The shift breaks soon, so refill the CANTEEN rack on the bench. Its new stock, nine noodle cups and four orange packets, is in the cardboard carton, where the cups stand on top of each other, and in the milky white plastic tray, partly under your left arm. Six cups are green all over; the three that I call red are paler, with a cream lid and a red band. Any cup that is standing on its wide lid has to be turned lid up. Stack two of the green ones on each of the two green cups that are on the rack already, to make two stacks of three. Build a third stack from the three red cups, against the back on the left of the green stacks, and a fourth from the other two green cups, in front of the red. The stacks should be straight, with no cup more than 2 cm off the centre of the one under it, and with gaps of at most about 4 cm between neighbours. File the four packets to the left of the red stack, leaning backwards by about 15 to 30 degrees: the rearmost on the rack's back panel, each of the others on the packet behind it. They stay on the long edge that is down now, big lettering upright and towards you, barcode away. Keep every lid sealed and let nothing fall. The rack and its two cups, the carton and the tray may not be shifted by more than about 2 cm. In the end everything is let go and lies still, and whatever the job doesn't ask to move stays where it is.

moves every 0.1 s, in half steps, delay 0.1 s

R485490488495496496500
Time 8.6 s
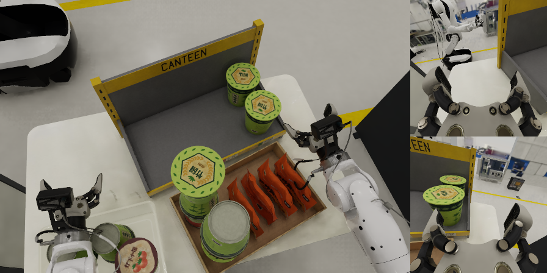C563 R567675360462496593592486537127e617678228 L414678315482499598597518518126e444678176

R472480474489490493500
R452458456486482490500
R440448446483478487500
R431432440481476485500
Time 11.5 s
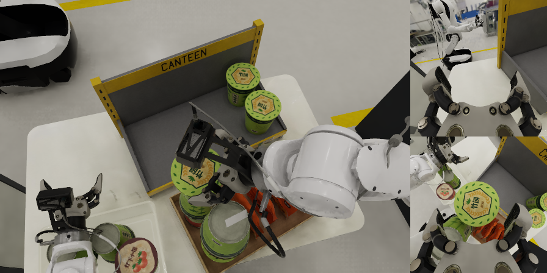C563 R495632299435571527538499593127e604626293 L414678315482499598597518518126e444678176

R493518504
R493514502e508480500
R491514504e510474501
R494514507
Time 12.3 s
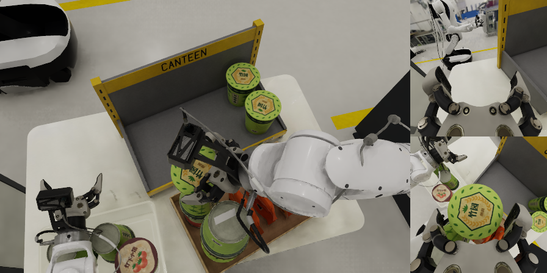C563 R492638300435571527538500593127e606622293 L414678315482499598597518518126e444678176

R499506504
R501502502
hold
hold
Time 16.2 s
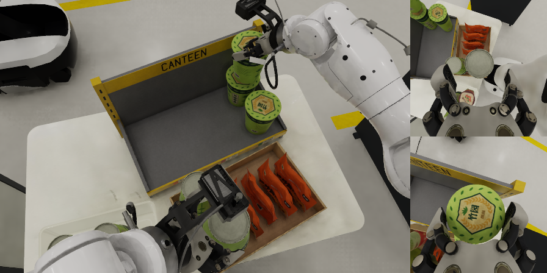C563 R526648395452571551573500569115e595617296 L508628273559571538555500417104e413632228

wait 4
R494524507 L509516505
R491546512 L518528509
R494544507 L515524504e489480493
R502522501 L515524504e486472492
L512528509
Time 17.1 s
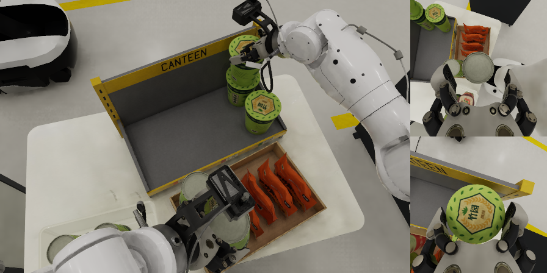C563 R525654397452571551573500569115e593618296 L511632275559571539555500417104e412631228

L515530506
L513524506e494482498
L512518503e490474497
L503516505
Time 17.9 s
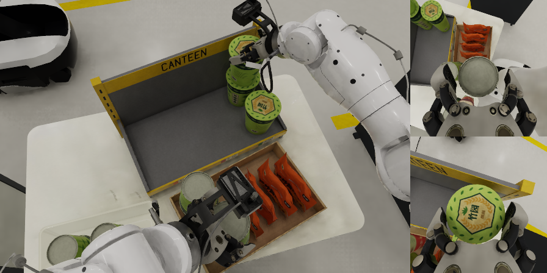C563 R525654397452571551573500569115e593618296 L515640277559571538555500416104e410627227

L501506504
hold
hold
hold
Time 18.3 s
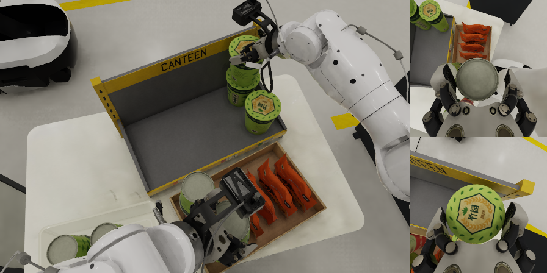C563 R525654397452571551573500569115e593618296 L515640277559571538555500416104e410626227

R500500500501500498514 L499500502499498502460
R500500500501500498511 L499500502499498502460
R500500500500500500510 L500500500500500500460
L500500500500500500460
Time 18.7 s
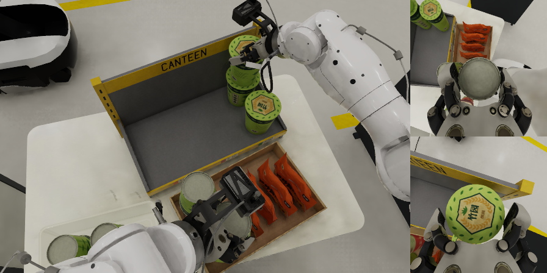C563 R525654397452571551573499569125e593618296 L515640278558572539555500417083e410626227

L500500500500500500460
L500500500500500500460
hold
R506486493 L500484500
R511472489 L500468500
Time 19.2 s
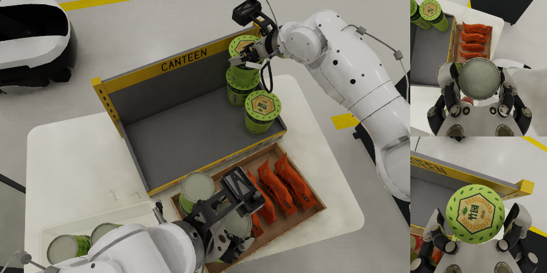C563 R525654396452572551573499569125e595618296 L515640277558572538555499417083e410626227

R521444477498500506500 L500446506498492483490
R528424466496500514500 L499436512497486466490
R526424457492502531500 L490444528496482455490
R516436448486502544500 L486454538495480451490
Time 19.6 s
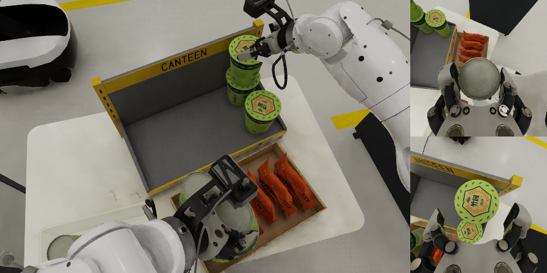C563 R529643391447569549573507568125e603618294 L516630279566563541559489420083e409627225

R512456441483502547500 L479468546493480450490
R507464436483504547500 L478476550492480452490
R500472430483502547500 L476486558490480452490
R497476427485502548500e560556456 L475490562493480450490
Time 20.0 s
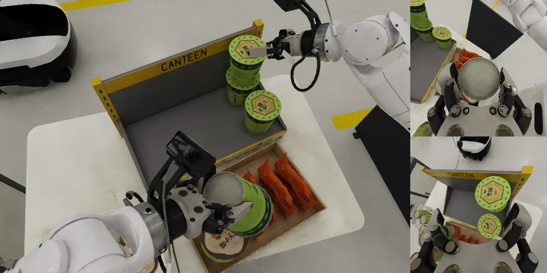C563 R531633377425550542565544563125e620625287 L512622290579535550561460431083e407637215

R496482424483504547500e555558451 L471498567493480450490
R492486421483502547500 L471502567490480452490
R490490421485502546500 L470506571490480452490
R490494421484504545500 L470506571493480450490
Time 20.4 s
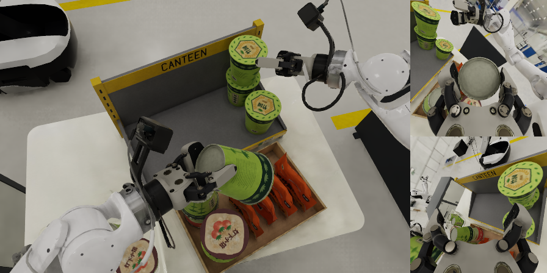C563 R530629361412526540546570554125e631635276 L506621304579509560552437442083e411647210

R489498418482502545500 L470510571493480450490
R488498416482502545500 L471510569493480450490
R487498418482504545500 L471508569491480450490
R487498418483504547500e524534442 L470506566493480450490
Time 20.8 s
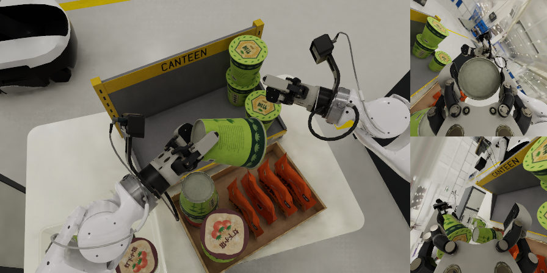C563 R528628347409503540523587544125e639641266 L501622317570488570536421451083e417657210

R489500427485502541500e516536450 L474506559493482457490e560556508
R491500435484502537500 L477508554494484461490e559548510
R492496452488502528500 L481504540496488470490
R493502463493500519500 L485504531497492481490
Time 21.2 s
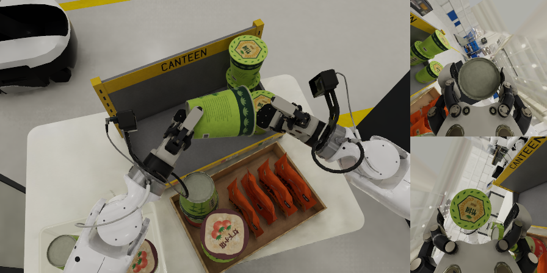C563 R526628332412481544496594533125e642646257 L495623330554472579515410458083e428667212

R498498483497500510500 L492498514499496489490
R500500494 L496498505
hold
L500496500
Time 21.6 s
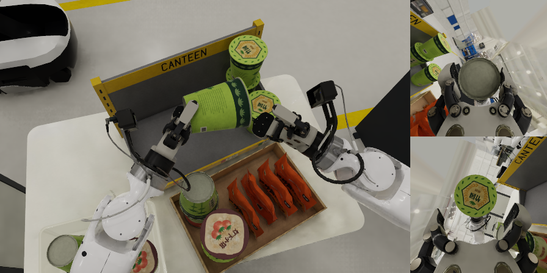C563 R526627330413477544492594532125e642648255 L494623332551470580512409459083e431668213

L500496500
L500496500
L498496499
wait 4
R483494508
R467488516
R462486519
R467490516
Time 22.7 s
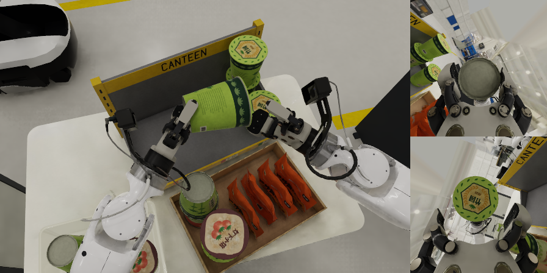C563 R521626332413477544492594532125e638651258 L494623332551470580512409459083e431669213

R472492513
R478494513
R483496510
R483498508
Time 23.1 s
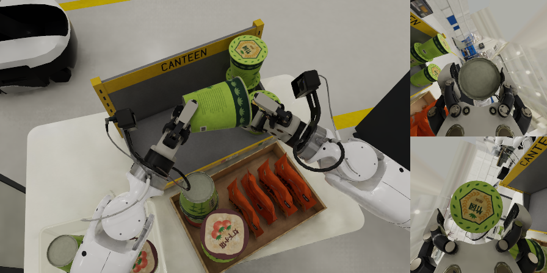C563 R516624334413477544492594532125e633654262 L494623332551470580512409459083e431669213

R484498506
R486496507
R488496507
R488498507
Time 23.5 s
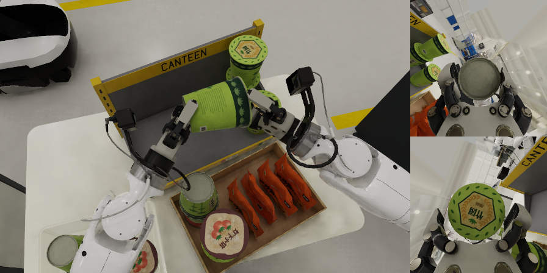C563 R513623336413477544491594532125e631655264 L494623332551470580512409459083e431669213

R493500504
hold
hold
hold
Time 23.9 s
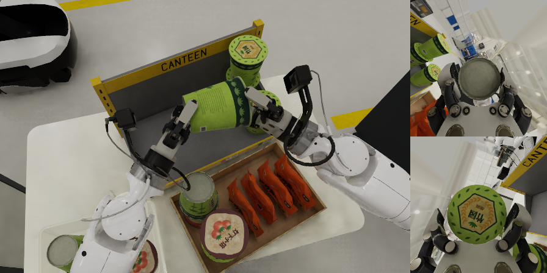C563 R513623336413477544491594532125e629655264 L494623332551470580512409459083e431669213

R499502502500500500460
R498502499500500500460
R498500499500500500460
R498500499500500500460
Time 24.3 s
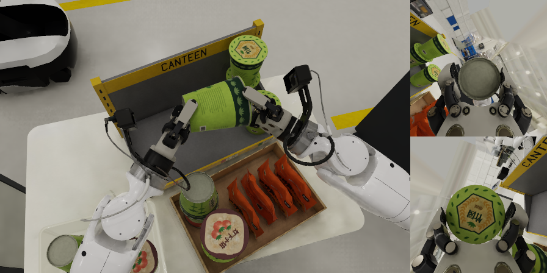C563 R513623336413477544492594532116e629655264 L494623332551470580511410459083e431669213

R500500500500500500460
hold
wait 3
L502500499500500500522
L502500499500500500522
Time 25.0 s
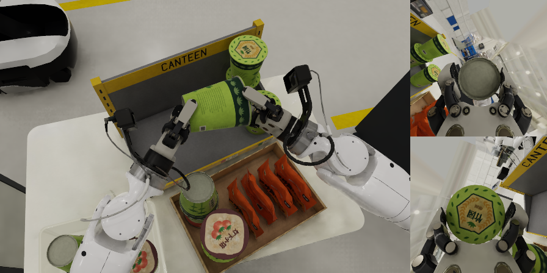C563 R512623336413477544492594532116e629655264 L494623332551470580512410459085e431669213

L500500500500500500518
hold
hold
hold
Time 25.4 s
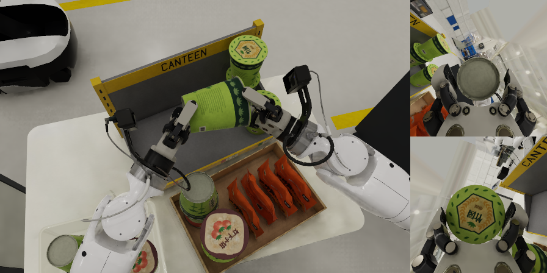C563 R512623336413478544492594532116e629655265 L494623332551470580511410459103e430668212

hold
R511500513 L484504489
R522500527 L469508477
R536500549504502485490 L458512466499502512500
R542496559508502469490 L455514461498504524500
R543488570511504459490 L459516460496504538500
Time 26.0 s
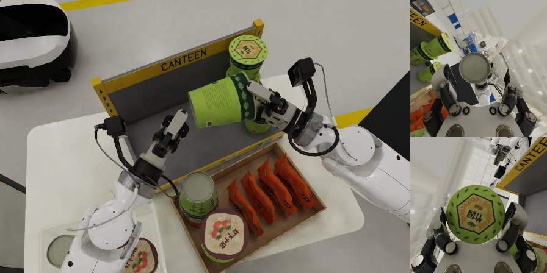C563 R518624344411486543502594534116e631650267 L487626326555475580518410460103e424665206

R537488570512504456490 L472520459494504546500
R531484570512504456490 L484520460495506548500
R525484569510506455490 L493522463495508548500
R518482565512506456490 L501526465495508550500
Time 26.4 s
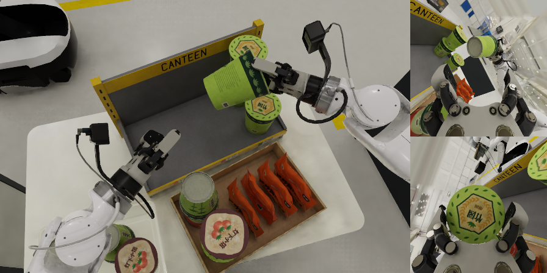C563 R524623356411510545530587540116e631641274 L483631319562497578543418463103e414656200

R510482561512504456490 L508528465495508550500
R505482559511502453490 L514530464493508550500e481466503
R502478561511504453490 L518532465493506548500e485472510
R500478560510504455490 L522530466495508548500
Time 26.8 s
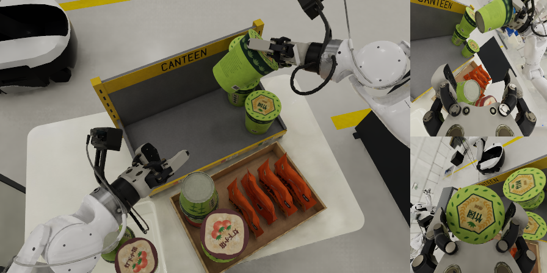C563 R526620370422538550561565545116e623627285 L484639311561527574571439465103e407647200

R499482558510504455490 L525532468495508548500
R501486558511504453490 L527532470495508548500
R499488556511502453490 L527534468493510548500
R503492559511504453490e422442527 L529534469493510548500
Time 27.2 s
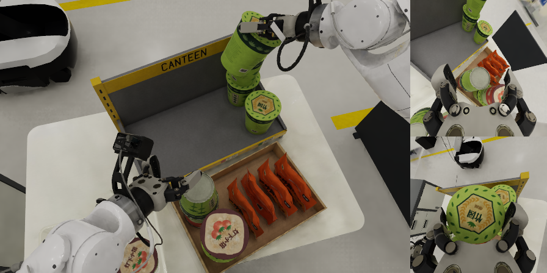C563 R526618382440558555580537548116e610614292 L488648305550552569586465464103e406641206

R505496559511506453490e416446521 L529534469495508548500
R502502552509504459490 L527530470497508543500
R503504549508504463490 L524526471496508538500
R505506536505504472490 L518520478497506528500
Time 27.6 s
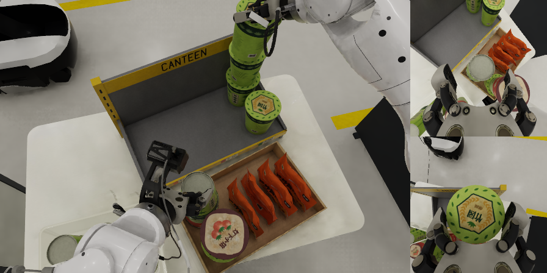C563 R526618393461569561588507548116e596605295 L492655299533569565592492461103e407636216

R501504525503504480490 L517512484499506520500
R505502514501502490490 L508506492499502510500
R501500504 L505500497
R504498501
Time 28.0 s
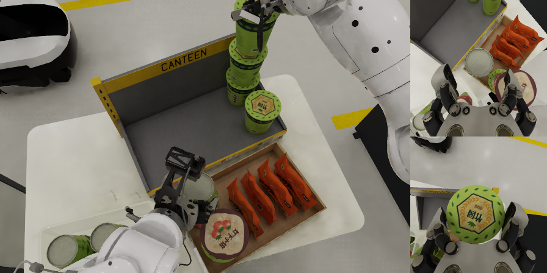C563 R526619396468572562588499547116e588601295 L494657297529572564591500459103e409633221

hold
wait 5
R495524509 L506514508
R492546514 L512528518
R495542511 L509526513
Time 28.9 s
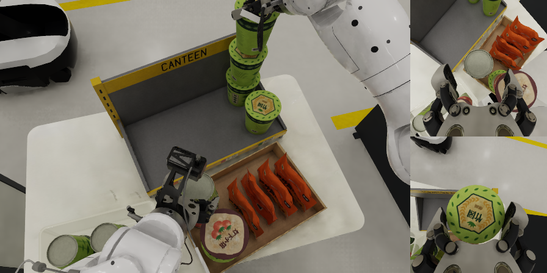C563 R526622397468571562588499547115e588602296 L496659299529571564591500459103e410634222

R499518504 L507528514
L507530519
L506532516
L505524512
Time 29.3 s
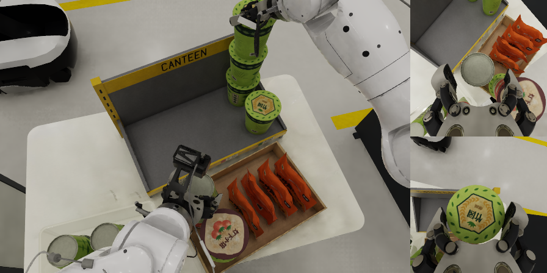C563 R526624397468572562588499547115e587603296 L497664301529571564591500459103e411636224

L505520512
L504518509
L502516509e508518500
L502514509e508520500
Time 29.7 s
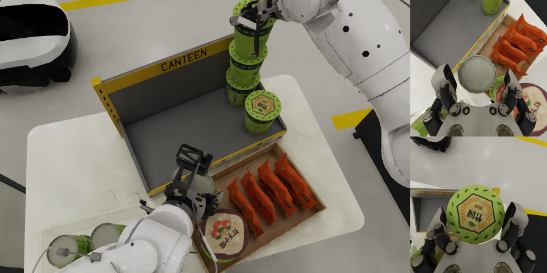C563 R526624398468572562588499547115e587603296 L498668304529571564591500459103e413638225

L504514509
L502514509
L501508504
L499504502
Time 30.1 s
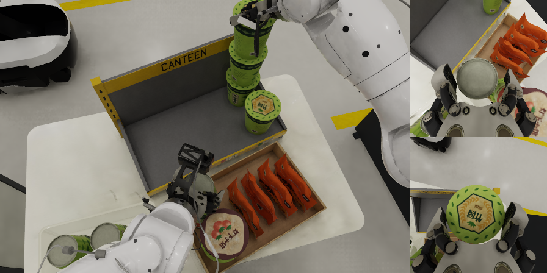C563 R526624398468572562588499547115e587603296 L498669305529572564591500459103e414641225

hold
hold
R500500500502500501514 L500502500500500500460
R500500500502500501511 L500502500500500500460
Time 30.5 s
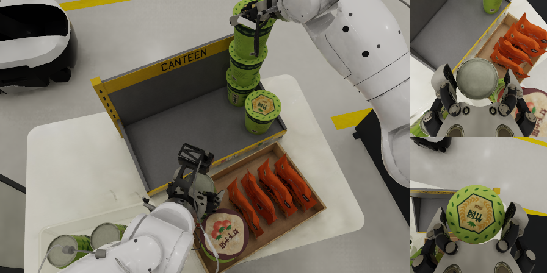C563 R525624398468571562589499547116e587603296 L498670305529572564591500459097e414641225

R502500501500500500510 L500502500500500500460
L500502500500500500460
L500502500500500500460
L500502500500500500460
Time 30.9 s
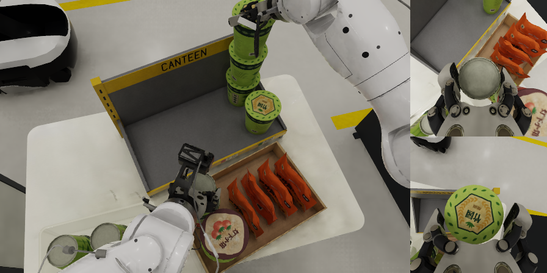C563 R526625398468571562589499546125e588604296 L498670305529571564591500459083e414641225

hold
R503486490 L500486500
R509470484 L500472500
R516446473500500508500 L501448504502498484490
R519434462498500516500 L502432509506496469490
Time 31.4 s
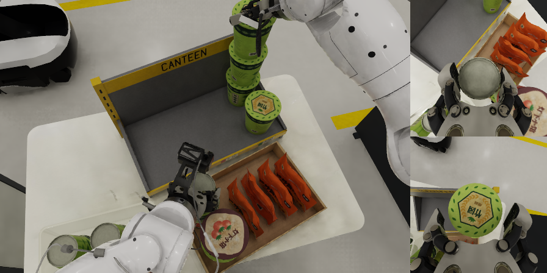C563 R527621395467571562589500546125e591603296 L499667305530572563591498459083e414641224

R515446452494498531500 L496434515509494459490
R508464446490496545500 L495442519510494455490
R508492440488496551500 L491450525509492453490
R503506435490496551500 L490456528507492452490
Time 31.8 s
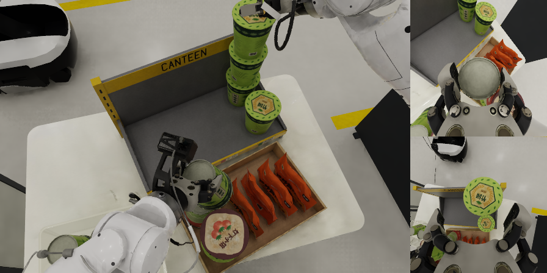C563 R529611384446562557583530547125e607609293 L499653308550553569587470461083e413647216

R499520427491496549500 L487462534507492452490e518554463
R498526425489496549500 L486466536507492452490e525556468
R498534425489496547500 L488470536507492452490
R498538423489496547500 L488472538507492452490
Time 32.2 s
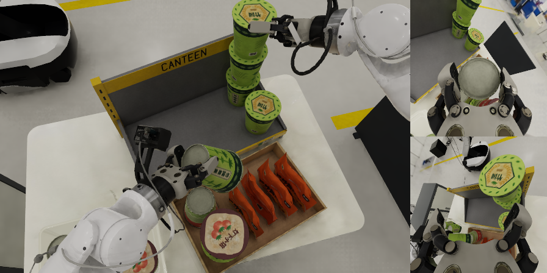C563 R529614370427544552568558546125e621623286 L498646314560533573575447462083e416655210

R495546420489496549500e549596435 L490474539507492452490
R495548420489496549500e542592429 L488476538507492452490
R495552420487496546500 L488478536507492452490
R496552422487498546500 L488480536505492450490
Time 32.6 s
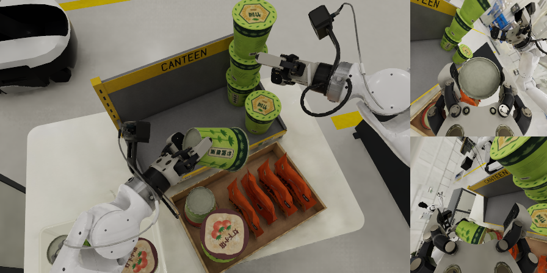C563 R527623352413516547537583542125e632642271 L496639323563504577552424461083e425665207

R494554422487498546500 L491480533505494450490
R494556422487496546500 L492480531505494452490
R496552431489496541500 L493482527503494457490
R496548439488498536500e496554432 L492484521504494462490e558532501
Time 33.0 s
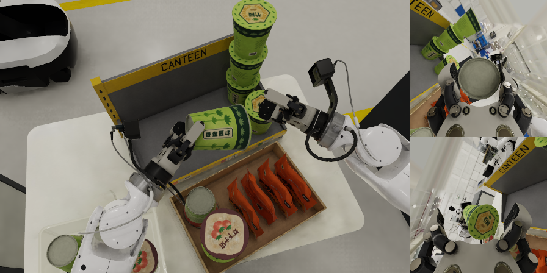C563 R526631339411492544510592537125e637652258 L495635328559482579528413459083e434672207

R496536453490498528500e489544449 L493488517503494472490e548524500
R497526466492498521500 L492492514502496478490
R500514485497500510500 L494494507501498488490
R499506496 L495496503
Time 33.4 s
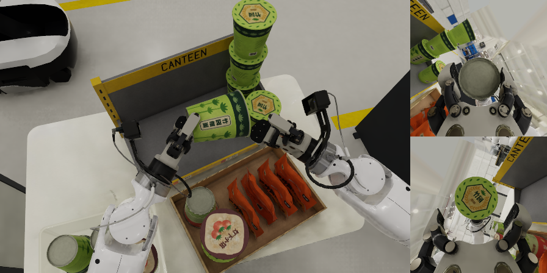C563 R526637330413478544492594532125e636660249 L495633331552470580512410458083e442677208

L498496501
L498496501
L498496501
L498494499
L498494499
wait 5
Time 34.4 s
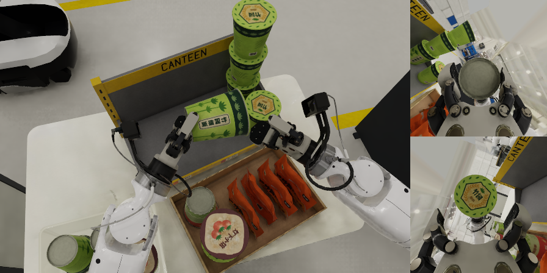C563 R525637330413477544492594532125e635660248 L494633332551470580512410458083e442677208

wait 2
R483496508
R467492516
R464486517
R469486516
R475490514
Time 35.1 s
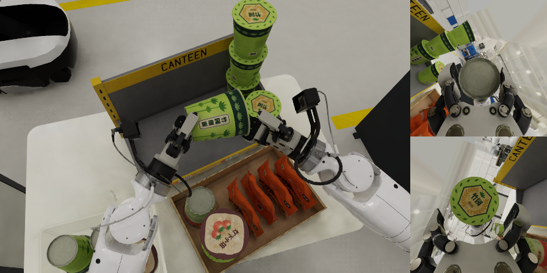C563 R520636332413478544492594532125e631663252 L494633331551470580512410458083e442677208

R487494509
R490496508
R487494509
R487492509
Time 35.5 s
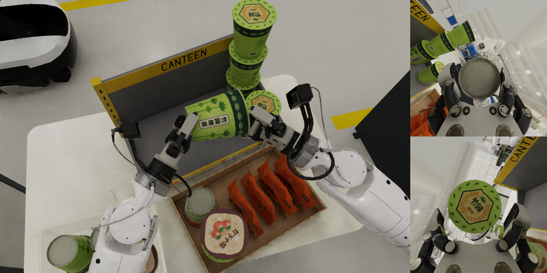C563 R516635334413477544492594532125e627664255 L494633331551470580512410458083e442677208

R488494507
R488496507
R488496507
R492496506
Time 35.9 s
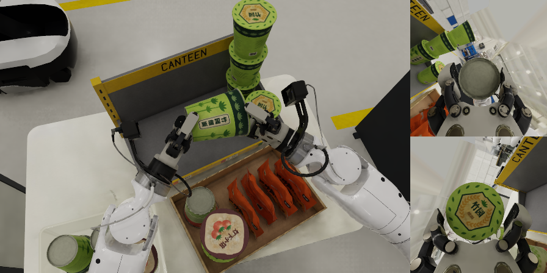C563 R514634335413477544492594532125e625665256 L494633331551470580512410458083e442677208

R497496503
hold
hold
hold
R499498502500500500460
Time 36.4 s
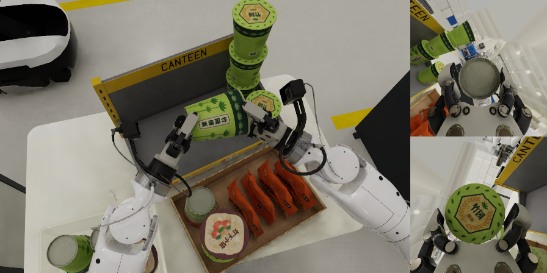C563 R513634336413477544492594532125e624665257 L494633331551470580512410458083e442677208

R499500502500500500460
R499500502500500500460
R500500500500500500460
R500500500500500500460
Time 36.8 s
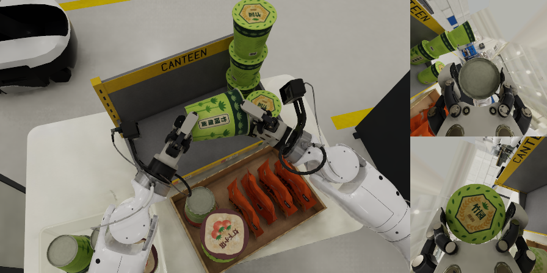C563 R513633336413477544492594532116e624665257 L494633332551470580512410459083e442677208

hold
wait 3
L500500500500500500522
L500500500500500500522
L500502500500500500518
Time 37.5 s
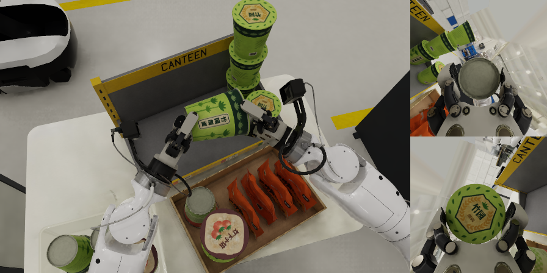C563 R513634336413478544492594532116e624665257 L494633331551469580512410458100e442677208

hold
hold
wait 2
R511500513 L484506489
R522500527 L468508479
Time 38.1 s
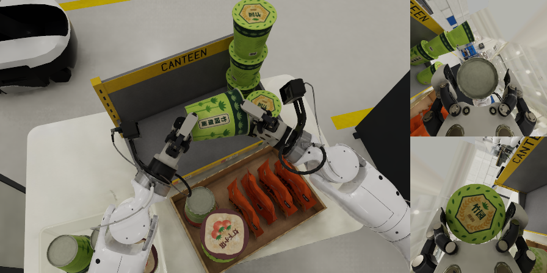C563 R513634336413477544492594532116e625664258 L494633331551469580511410458103e442676207

R537500545504500485490 L452510464499502512500
R543502555510500470490 L444514456498504524500
R548498561515502461490 L442514453496504538500
R545504556514502456490 L450516453494506546500
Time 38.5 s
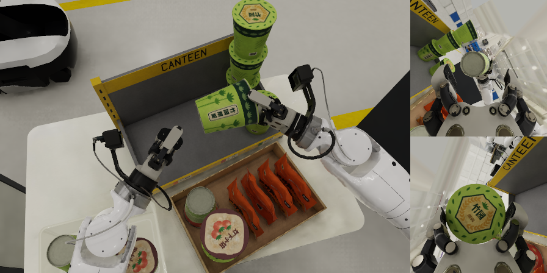C563 R520635346410492542509593537116e628658262 L483637323558480579524412460103e431672199

R541506548515502454490 L460512456495506548500
R536510543515502454490 L465512460495506550500
R533512540515500454490 L475510464495508550500
R531512538515500454490 L478508467497508551500
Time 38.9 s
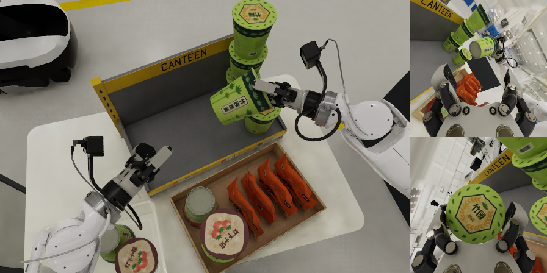C563 R527638355411518543538580546116e632647269 L476641314564506576552423462103e418661193

R528512535515502454490 L482510468497506551500
R525514530514502456490 L486510469495506550500e466454497
R524514527515500454490 L492508469495508550500e471456507
R524516527513500454490 L493506473495508548500
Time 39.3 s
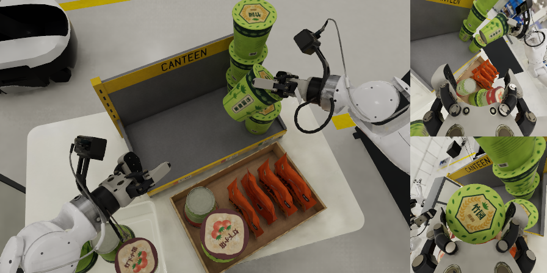C563 R532641360420539546560561552116e631640274 L474644309562530573572442463103e410652192

R520512524513500454490e482474526 L495508474495508548500
R517514521515500454490 L494510476495508550500
R515512521514500456490 L496508476495508550500
R517514521514500456490 L496506478495508550500
